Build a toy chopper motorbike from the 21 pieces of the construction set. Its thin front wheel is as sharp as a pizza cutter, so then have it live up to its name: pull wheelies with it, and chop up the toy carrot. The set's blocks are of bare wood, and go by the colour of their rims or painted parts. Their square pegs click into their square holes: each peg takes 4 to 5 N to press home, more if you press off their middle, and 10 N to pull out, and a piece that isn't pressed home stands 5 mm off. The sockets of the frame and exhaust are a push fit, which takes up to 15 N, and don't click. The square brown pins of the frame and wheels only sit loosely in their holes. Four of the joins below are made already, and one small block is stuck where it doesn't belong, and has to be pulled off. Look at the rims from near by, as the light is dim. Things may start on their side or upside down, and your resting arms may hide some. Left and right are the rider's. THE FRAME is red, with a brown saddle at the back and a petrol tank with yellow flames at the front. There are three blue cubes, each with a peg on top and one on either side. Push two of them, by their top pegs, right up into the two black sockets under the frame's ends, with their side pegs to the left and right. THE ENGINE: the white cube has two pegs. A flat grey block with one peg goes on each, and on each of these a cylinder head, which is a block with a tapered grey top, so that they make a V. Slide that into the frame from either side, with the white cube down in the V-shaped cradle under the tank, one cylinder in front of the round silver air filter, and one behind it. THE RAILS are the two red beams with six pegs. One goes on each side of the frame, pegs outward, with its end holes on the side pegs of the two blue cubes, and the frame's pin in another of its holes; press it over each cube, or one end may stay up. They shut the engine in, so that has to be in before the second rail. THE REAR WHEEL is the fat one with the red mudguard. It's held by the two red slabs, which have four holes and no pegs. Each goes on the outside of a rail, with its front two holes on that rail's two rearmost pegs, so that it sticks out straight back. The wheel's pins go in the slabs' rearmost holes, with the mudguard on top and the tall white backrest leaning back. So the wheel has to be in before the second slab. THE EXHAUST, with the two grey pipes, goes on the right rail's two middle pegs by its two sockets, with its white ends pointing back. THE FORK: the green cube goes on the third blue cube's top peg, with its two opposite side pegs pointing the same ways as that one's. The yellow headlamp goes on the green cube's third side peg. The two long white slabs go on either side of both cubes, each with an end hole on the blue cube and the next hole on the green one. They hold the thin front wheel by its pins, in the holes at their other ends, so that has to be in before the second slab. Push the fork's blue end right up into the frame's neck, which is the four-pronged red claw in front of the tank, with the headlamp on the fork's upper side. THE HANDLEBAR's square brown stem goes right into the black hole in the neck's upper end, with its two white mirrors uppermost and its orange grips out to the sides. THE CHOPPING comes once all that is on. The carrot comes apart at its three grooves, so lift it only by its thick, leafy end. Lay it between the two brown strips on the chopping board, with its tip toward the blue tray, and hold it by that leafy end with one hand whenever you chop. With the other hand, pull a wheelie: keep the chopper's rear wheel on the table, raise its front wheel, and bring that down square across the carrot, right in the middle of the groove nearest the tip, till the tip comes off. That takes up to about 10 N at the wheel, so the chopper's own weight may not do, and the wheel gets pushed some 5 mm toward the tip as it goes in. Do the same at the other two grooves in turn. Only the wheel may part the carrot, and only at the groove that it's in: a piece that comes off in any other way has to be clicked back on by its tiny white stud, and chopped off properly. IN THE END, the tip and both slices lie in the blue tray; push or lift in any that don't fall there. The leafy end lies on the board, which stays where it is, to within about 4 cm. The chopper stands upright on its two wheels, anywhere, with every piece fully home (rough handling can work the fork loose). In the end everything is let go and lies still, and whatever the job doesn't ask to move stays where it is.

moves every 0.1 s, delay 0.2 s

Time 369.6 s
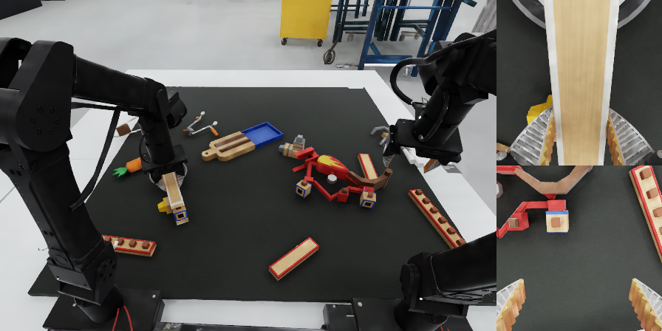C541 R584595355508597523596499472070 L451626373500600500592499539031

L499508497497500501490
L499510496496500501490
L499512495496500501490
L499514495495500502490
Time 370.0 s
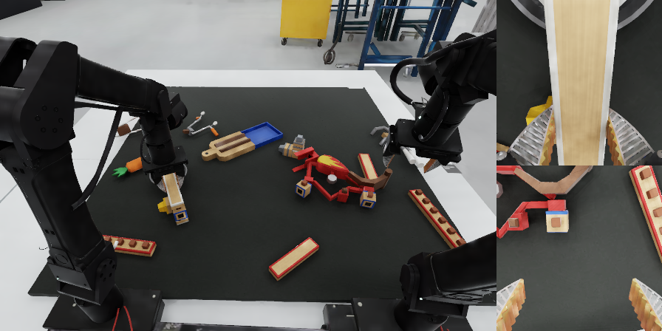C541 R584595355508597523596499472070 L451626373500600499592500539031

L498516494495500502490
L497519493494500503490
L495523491495499503490
L494526490494499504490
